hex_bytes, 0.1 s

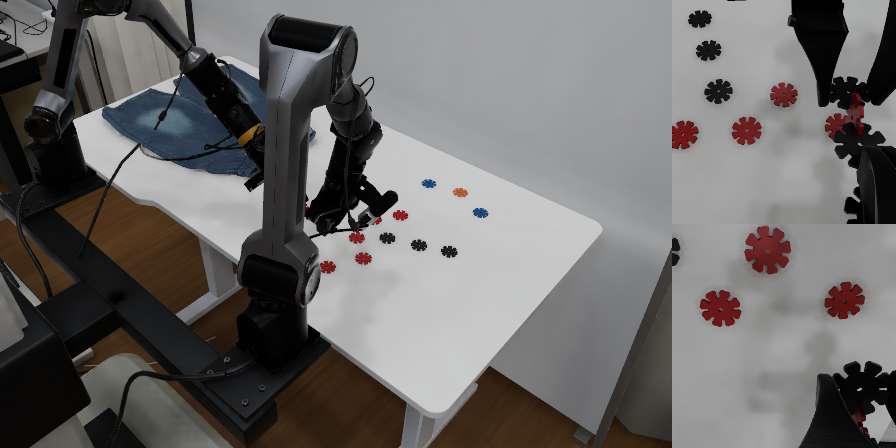R -11 695 804, -21 97 12, -61 -3 -79, 31. L -67 672 848, 59 66 -46, -61 -1 -79, 2. Camera 794, 0 66 76, 100 0 0

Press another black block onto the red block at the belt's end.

7FD7FF803800800800FFF800800800800800800FFF
